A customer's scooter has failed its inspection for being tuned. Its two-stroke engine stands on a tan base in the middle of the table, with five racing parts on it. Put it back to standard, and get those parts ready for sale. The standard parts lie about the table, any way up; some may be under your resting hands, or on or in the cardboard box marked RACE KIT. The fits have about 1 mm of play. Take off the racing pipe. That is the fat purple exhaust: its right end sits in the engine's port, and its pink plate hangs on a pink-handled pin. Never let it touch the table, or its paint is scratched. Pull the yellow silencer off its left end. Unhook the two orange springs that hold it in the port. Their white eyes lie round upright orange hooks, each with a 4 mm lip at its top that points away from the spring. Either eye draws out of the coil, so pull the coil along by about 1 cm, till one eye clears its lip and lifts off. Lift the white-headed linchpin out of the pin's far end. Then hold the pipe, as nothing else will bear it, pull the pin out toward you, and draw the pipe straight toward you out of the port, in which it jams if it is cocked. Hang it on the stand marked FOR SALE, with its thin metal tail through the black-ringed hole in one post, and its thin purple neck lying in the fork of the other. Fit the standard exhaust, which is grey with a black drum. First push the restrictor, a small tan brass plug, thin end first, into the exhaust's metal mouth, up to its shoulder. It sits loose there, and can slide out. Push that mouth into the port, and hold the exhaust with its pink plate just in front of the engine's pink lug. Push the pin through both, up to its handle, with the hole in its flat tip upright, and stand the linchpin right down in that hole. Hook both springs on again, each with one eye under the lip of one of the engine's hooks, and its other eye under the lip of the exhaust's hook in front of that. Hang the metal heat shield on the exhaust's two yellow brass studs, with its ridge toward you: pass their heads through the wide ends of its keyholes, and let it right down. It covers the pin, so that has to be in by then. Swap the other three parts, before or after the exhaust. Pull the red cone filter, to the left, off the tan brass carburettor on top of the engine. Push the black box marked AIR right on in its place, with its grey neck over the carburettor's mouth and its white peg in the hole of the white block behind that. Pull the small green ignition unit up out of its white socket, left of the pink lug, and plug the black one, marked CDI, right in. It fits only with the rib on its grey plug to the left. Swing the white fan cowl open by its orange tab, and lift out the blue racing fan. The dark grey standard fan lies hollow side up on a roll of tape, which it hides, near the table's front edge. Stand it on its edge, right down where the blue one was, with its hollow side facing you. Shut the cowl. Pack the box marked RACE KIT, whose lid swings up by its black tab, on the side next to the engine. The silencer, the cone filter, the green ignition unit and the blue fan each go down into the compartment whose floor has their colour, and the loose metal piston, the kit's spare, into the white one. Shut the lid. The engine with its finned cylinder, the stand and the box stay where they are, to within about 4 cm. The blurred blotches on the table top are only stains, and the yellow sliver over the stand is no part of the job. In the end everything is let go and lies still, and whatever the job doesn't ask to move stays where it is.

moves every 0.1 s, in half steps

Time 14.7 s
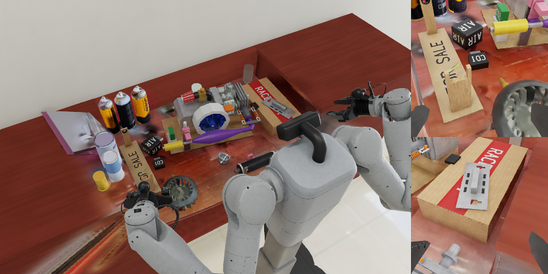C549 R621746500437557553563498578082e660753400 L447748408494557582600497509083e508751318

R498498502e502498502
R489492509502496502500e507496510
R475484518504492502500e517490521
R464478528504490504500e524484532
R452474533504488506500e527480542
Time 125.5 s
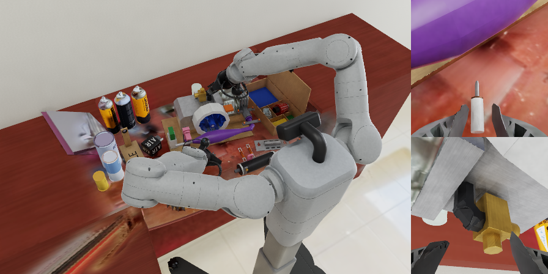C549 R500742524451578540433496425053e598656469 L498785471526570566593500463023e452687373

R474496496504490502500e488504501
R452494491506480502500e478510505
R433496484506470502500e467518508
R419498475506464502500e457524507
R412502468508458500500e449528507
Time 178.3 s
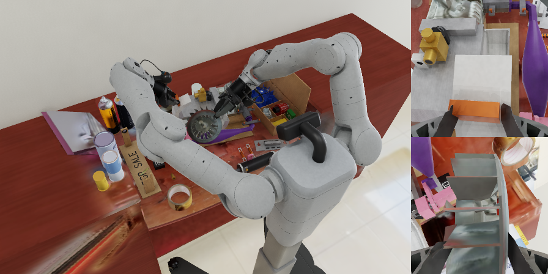C549 R502733479430561462515460409046e589647455 L467728494555575535538515409037e464673400

R538466566527502492490e523478479
R523478542516502495490e513488489
R509492519506502498490e506496496
R501498508
R502500506
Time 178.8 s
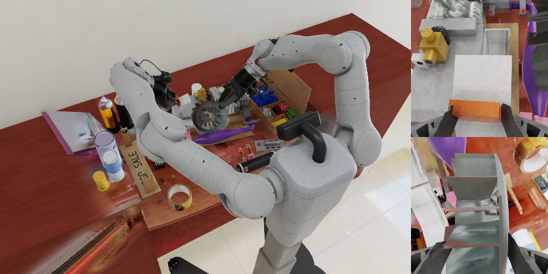C549 R506730486432566469513469406046e592645453 L467728494555575535538515409037e464673400

R502500504
R502502504
R502502504
R502502504
R502502504
R502502504
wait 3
R499508510506496494490e490504501
R500530532521486481490e472512504
R496548558538478468490e449524509
R489548575548476465490e439530508
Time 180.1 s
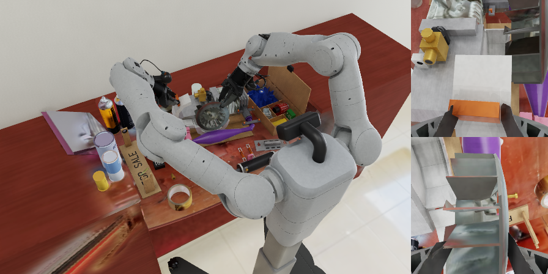C549 R507737496447582477519486403046e586647454 L467728494555575535538515409037e464673400

R483534575546478469490e443530507
R483518551531484480490e462524506
R487506519512494493490e482512503
R494500502
hold
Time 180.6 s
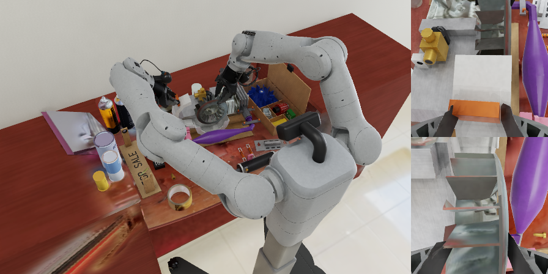C549 R505740504459590489526501404046e579651455 L467728494555575535538515409037e464673400

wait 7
R500508502
R500516504
R500522504
R502522504
R502514502
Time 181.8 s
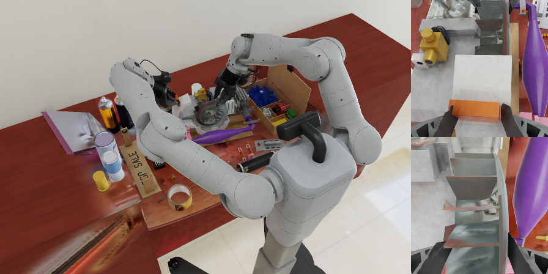C549 R504743505459590489527501404046e578653456 L467728494555575535538515409037e464673400

R502516502
R502520502
R502524500
R504522500
R504520500
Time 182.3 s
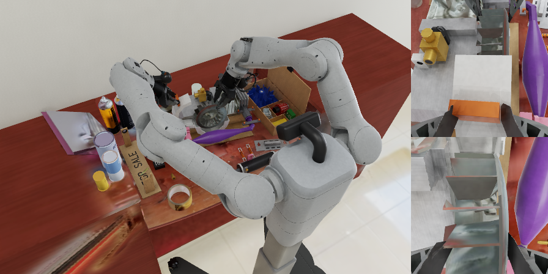C549 R504747505459590489527501404046e578654457 L467728494555575535538515409037e464673400

R504520502
R502518502
R502516500
R502516500
R502514500
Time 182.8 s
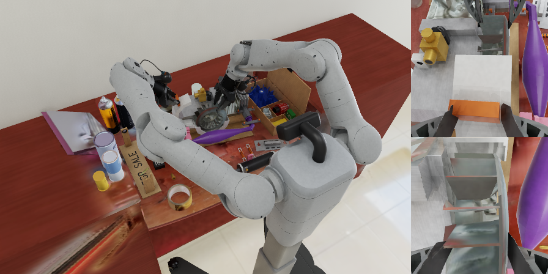C549 R504751505459590489527501404046e577655458 L467728494555575535538515409037e464673400

R502514500
R502512500
R504512500
R504510500
R502510500
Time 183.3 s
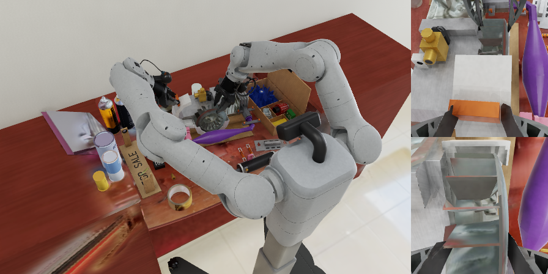C549 R504753505459590489526501404046e577656459 L467728494555575535538515409037e464673400

R502510500e505506510
R502510500e505506510
R502504498
R502506498
R502506500
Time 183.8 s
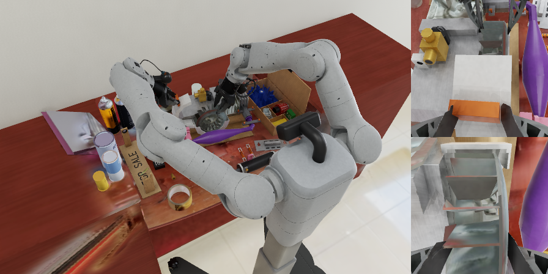C549 R504754505459590490526501404046e577656460 L467728494555575535538515409037e464673400

R502508500
R502508498
R502508498
R502508498
R502508498
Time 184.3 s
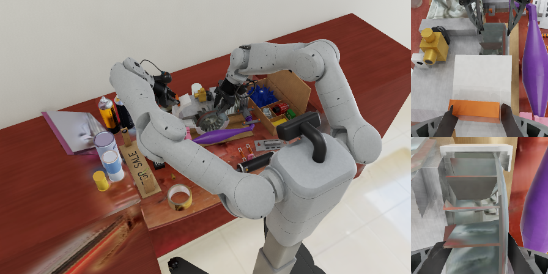C549 R504756505459590490526501404046e577657460 L467728494555575535538515409037e464673400

R502508498
R502506498
R502504498
R502504498
R502504498
R502504498
R502504498
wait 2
R500504498498498500514
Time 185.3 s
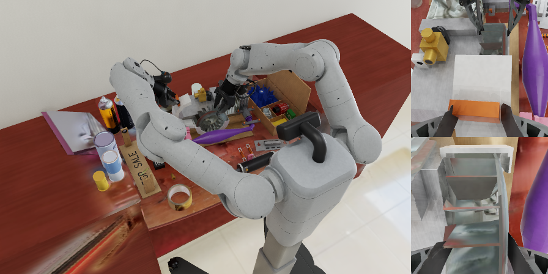C549 R504756505458590489527501404046e577657460 L467728494555575535538515409037e464673400

R500504500498498500514
R500504500500500500512
R500496504
R500496502
R500494502
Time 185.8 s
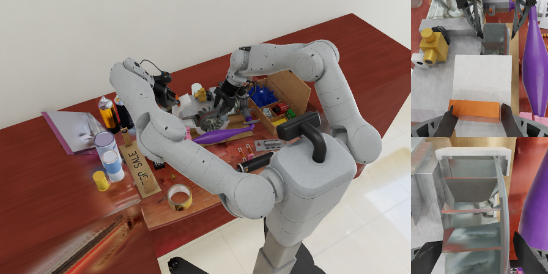C549 R504757505459590489527500404058e577657461 L467728494555575535538515409037e464673400

R500496502
R516460507
R531424512
R525418518
R513436513
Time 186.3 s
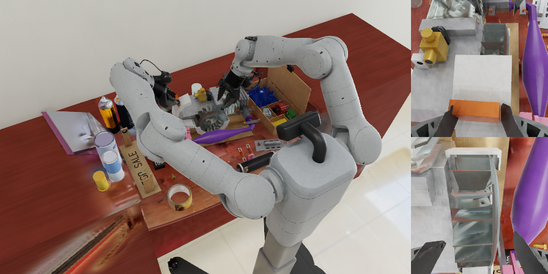C549 R509746505459590488528500404058e581652458 L467728494555575535538515409037e464673400

R504466506
R501484508
R504494504
R504496504
R502496504
R502498502
hold
R502498502
R502496504
R502496504
R500498504
R500498502
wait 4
R498498504e500500500
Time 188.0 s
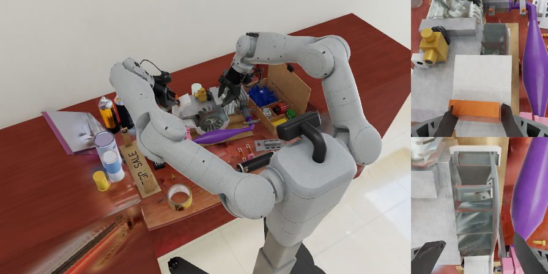C549 R509743506458590489527501404058e582651457 L467728494555575535538515409037e464673400

R491496509502508504500e500498498
R481494517503516510500e502494494
R479492523505524514500e505490490
R480488533507532516500e507486486
R485486541507540518500e509484485
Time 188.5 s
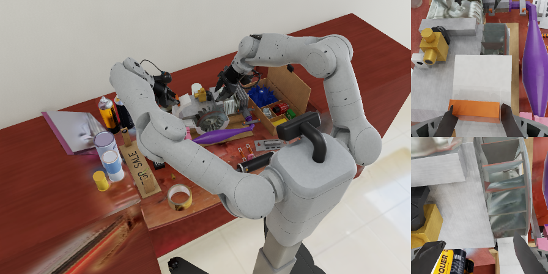C549 R504740513447585503505507400058e583649455 L467728494555575535538515409037e464673400

R497486550507546518500e509484483
R515490555507552514500e509484481
R534492560507556510500e511482479
R552498559507558508500e511482479
R573504555506562504500e511482477
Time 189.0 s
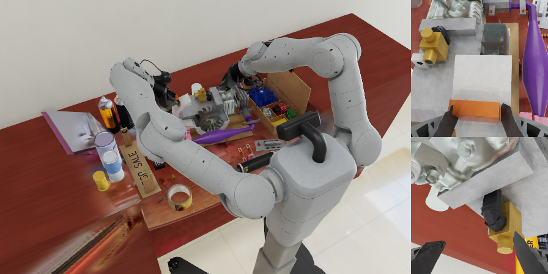C549 R511738529448576538454512412058e586645450 L467728494555575535538515409037e464673400

R589510544504562500500e511484477
R600512532502558496500e511484479
R607516521498554494500e511486479
R606518509499550492500e509488481
R598518500499544492500e509490483
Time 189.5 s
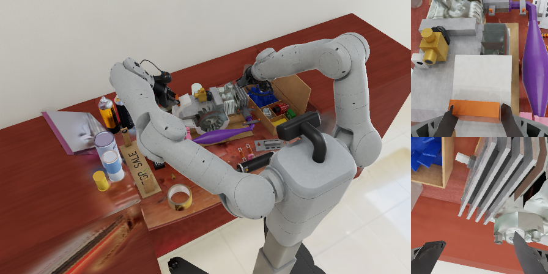C549 R538742536476578559417515446058e589642445 L467728494555575535538515409037e464673400

R583516491497536492500e507492486
R565510490497526492500e505494488
R537504492498514496500e502496492
R514502497e500498496
hold
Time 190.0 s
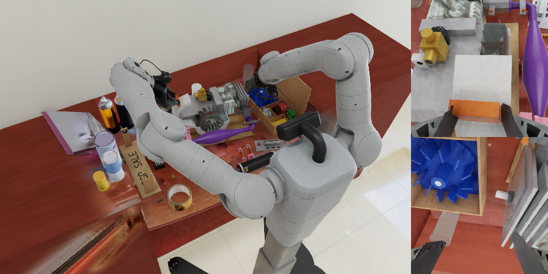C549 R549744534489580560410518460058e590641443 L467728494555575535538515409037e464673400

hold
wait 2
R501496508502504500500e498500502
R506486526504512504500e500504508
R515472551507524508500e503506518
R530464570507538512500e506510528
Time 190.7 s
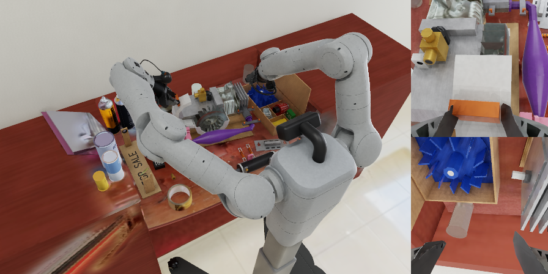C549 R551741539493577563406517469058e590641444 L467728494555575535538515409037e464673400

R543458581507550516500e508514537
R557458584505558516500e509518543
R571462579501564518500e511522547
R580470567497568522500e513526549
R585478551493570522500e515528551
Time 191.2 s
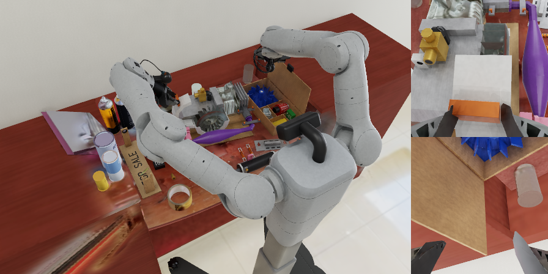C549 R570730558519578560405500530058e593646456 L467728494555575535538515409037e464673400

R582488533487568523500e515532551
R573496517480566525500e517534549
R562500504476562525500e517536549
R546502495476554527500e515536545
R535502488476546525500e516534539
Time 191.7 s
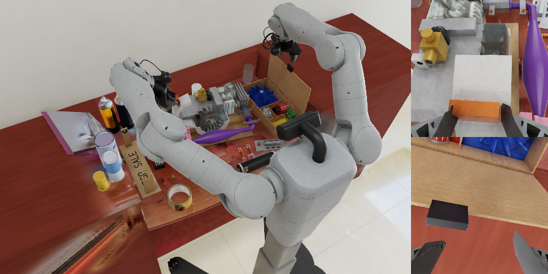C549 R585729558525592528436494577058e596654467 L467728494555575535538515409037e464673400

R525498484477538523500e516532535
R513498485479530521500e514530529
R509496489483522519500e511524523
R507498490487516513500e509518517
R506498496494508508500e505512510
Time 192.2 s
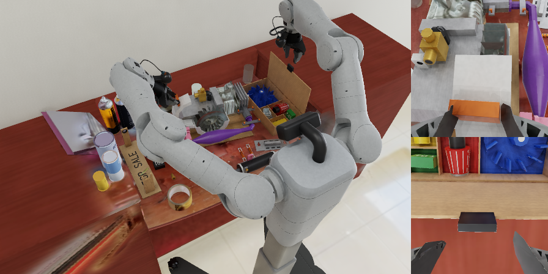C549 R588728554514599508455499589058e599660473 L467728494555575535538515409037e464673400

Re502506504
hold
hold
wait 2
R504514500500500500495
R506524500498500500495
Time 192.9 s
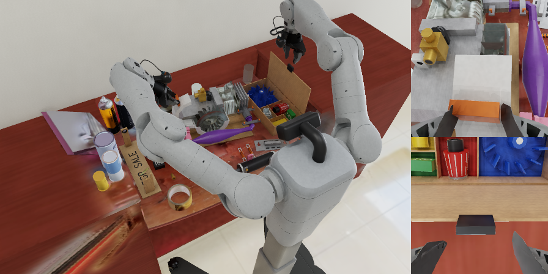C549 R588730554513599508456499590056e599661473 L467728494555575535538515409037e464673400

R508530500498502498495
R508530502
R508530500
R508530500
R508526500
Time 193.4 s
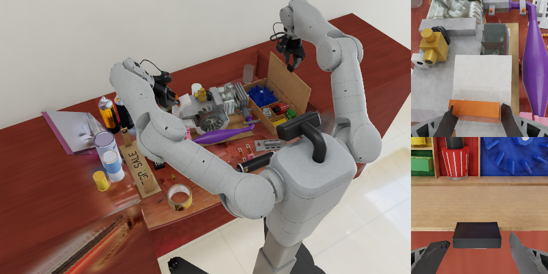C549 R589737555514599507456499590052e600662474 L467728494555575535538515409037e464673400

R504518500
R504510500
R502506500500500500495
R502504500500500500495
R502502500500500500491
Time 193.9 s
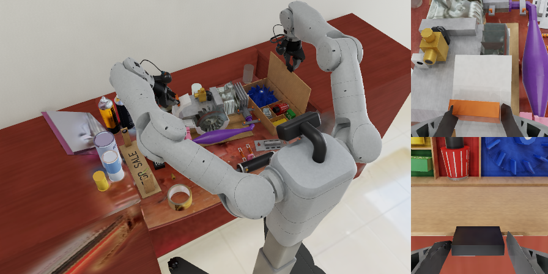C549 R589739555513599507456499590046e600662475 L467728494555575535538515409037e464673400

R502500500500500500491
R502500500500500500491e490500497
R502500500500500500491e490500497
R502500502500500498491
R502500500500500498491
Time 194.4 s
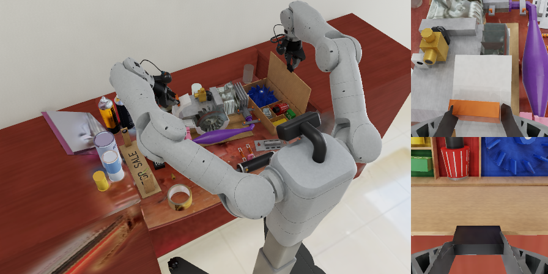C549 R590739555513599507456500590036e599662474 L467728494555575535538515409037e464673400

R500502500500500498495
R500500500500500500495
R492502496500500500495
R485502491500500500506
R475502486
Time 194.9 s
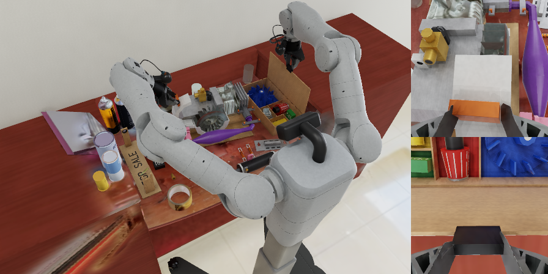C549 R588739554514599507456499590036e598662474 L467728494555575535538515409037e464673400

R471504484498500502500
R469504484
R475504486
R473506486498498504500
R471508484
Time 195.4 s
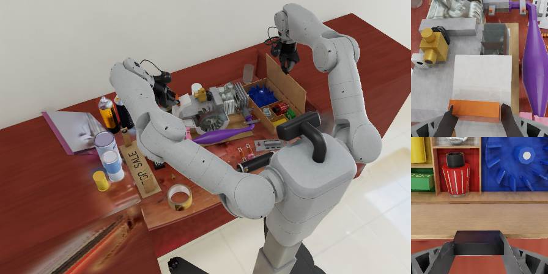C549 R582740551512599506456500590036e596661473 L467728494555575535538515409037e464673400

R469510484
R467510484498500504500
R471510484
R471510486498498504500
R471512486498498506500
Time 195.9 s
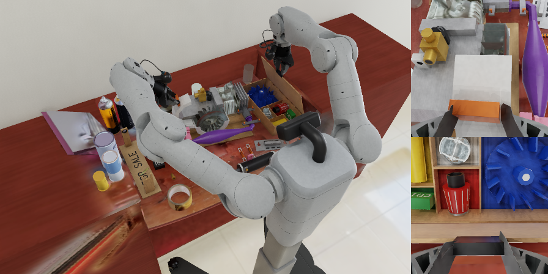C549 R576742548509599505456500590036e594660472 L467728494555575535538515409037e464673400

R471514486498500506500
R471514486498500506500
R471514486496500506500
R473514486496500506500
R473516486498498506500e488500497
